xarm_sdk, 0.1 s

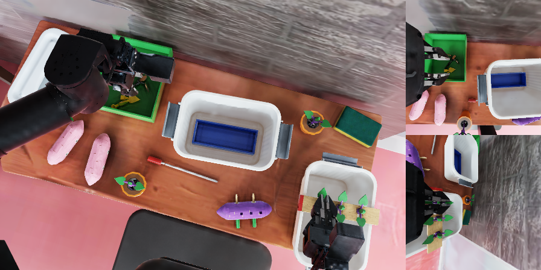R 276 -223 170, 82 7 -57, 9 -100 0, 6. L 434 264 135, 2 -11 -99, -100 -4 -1, 35. Camera 203 27 1049, 17 5 -99, 27 -96 0
right.set_servo_cartesian([276.1, -223.1, 169.7, 179.5, -55.1, 5.3])
right.set_gripper_position(46)
left.set_servo_cartesian([434.2, 264.5, 135.2, -179.3, -6.5, -87.9])
left.set_gripper_position(281)

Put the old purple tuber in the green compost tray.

right.set_servo_cartesian([276.0, -222.8, 169.6, 179.6, -55.2, 5.3])
right.set_gripper_position(149)
left.set_servo_cartesian([425.5, 256.4, 139.9, -179.0, -8.4, -87.4])
left.set_gripper_position(288)
